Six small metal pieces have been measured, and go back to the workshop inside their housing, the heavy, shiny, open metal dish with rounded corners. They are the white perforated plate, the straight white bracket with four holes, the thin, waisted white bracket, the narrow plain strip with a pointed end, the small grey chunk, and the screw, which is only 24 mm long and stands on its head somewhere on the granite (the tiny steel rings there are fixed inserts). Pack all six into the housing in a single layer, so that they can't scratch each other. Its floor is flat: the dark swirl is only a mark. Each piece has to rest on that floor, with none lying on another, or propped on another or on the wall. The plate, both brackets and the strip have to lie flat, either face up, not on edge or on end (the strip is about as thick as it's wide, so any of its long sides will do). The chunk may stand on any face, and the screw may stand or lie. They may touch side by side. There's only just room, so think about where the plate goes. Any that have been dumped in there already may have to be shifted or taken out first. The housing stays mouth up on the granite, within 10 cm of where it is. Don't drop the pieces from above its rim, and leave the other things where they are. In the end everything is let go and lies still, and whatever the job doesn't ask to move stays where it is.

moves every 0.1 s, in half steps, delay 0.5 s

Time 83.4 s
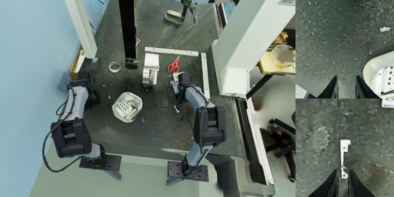C559 R551719373493596529593496536016 L432708358495598518575492565025

R503550496484502500509
R502554495482502501506
R503548494484502500500
R503534496488500500500
R502530499490500499500
R500530496490500499500
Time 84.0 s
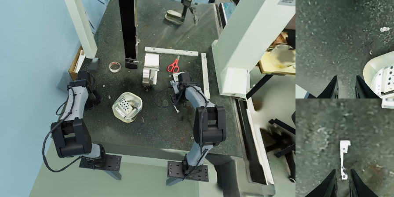C559 R551722374493596526593497536024 L432708358495598518575492565025

R501524493491500500500
R500518496493500499500
R501516497493500499500
R501518497493500499500
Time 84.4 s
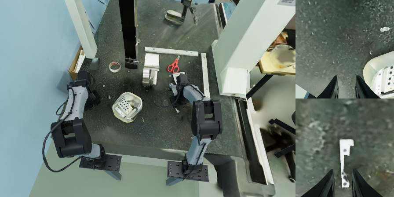C559 R552729374493598519593500536025 L432708358495598518575492565025

R501516493493500499500
R500514491493500499500
R501512493495500498500
R501510493
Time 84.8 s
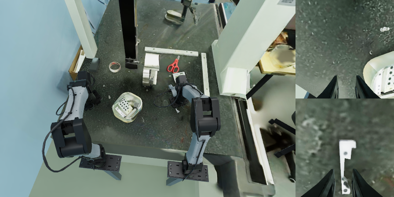C559 R551732374493599515593501536025 L432708358495598518575492565025

R501508493
R501506493
R501504493
R501504493
